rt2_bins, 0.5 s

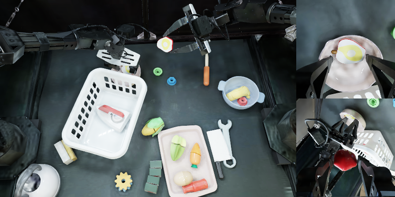R 263 -70 187, -7 87 -49, -76 -37 -54, 46. L 275 82 27, 16 -21 -96, -40 -91 13, 61. Camera -226 4 791, 44 0 -90, -4 -100 -2

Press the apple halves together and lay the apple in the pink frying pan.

0 128 128 128 128 128 128 99 128 129 127 128 128 129 24
